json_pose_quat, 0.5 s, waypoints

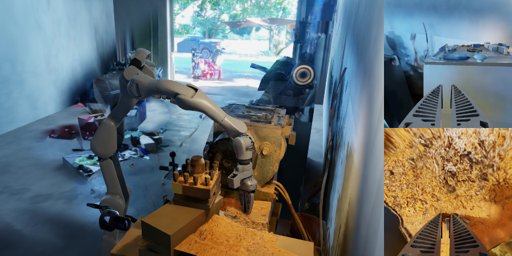R 595 -468 -18, 10 -12 -99, -70 70 -16, 16. L 361 254 268, 95 -2 -33, -2 -100 -1, 20. Base. Camera 454 -1864 905, -8 94 -34, 100 9 0
{"right": {"position": [0.595, -0.468, -0.018], "rotation": [0.022, -0.381, 0.921, -0.076], "gripper": 0.016}, "left": {"position": [0.361, 0.254, 0.268], "rotation": [0.002, 0.814, -0.011, 0.581], "gripper": 0.020}, "base": [0.000, 0.000, 0.000]}

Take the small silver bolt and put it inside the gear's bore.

{"right": {"position": [0.596, -0.467, -0.019], "rotation": [0.021, -0.383, 0.920, -0.077], "gripper": 0.000}, "left": {"rotation": [0.002, 0.815, -0.011, 0.580]}}
